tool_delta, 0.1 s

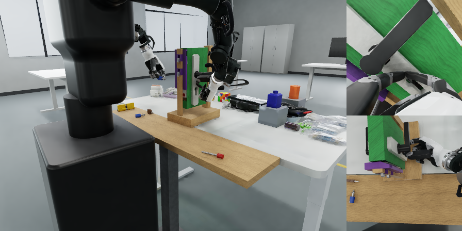R 103 168 1003, -70 1 71, 51 71 50, 0, tips -3 127 200, -4 148 204, -13 120 143, -34 125 145, -52 130 146. L -73 159 1156, 20 70 -69, 56 49 66, 17, tips 11 117 205, 12 155 209, 20 120 144, 41 126 145, 59 131 145. Camera 348, 0 30 95, 100 1 0

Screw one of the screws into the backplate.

R500500500500500500500t500499500i500500500 L443477474515503495483m500500500
